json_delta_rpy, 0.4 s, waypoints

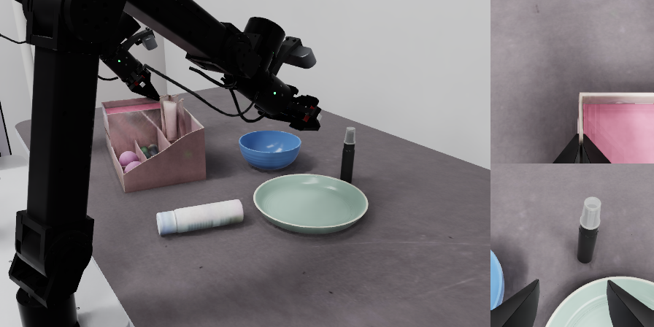R 493 -190 139, 79 1 -61, 2 -100 1, 45. L 383 223 111, 63 -13 -77, -21 -98 0, 2. Camera -55 -793 415, 52 75 -40, 82 -57 0

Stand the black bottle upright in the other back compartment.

{"right": {"position": {"x": 52.5, "y": -15.6, "z": -23.9}, "rotation": {"roll": 0.6, "pitch": 4.3, "yaw": -1.8}, "grip": 0.49}, "left": {"position": {"x": 0.2, "y": -0.1, "z": 0.0}, "rotation": {"roll": 0.0, "pitch": 0.0, "yaw": -0.1}, "grip": 0.00}}
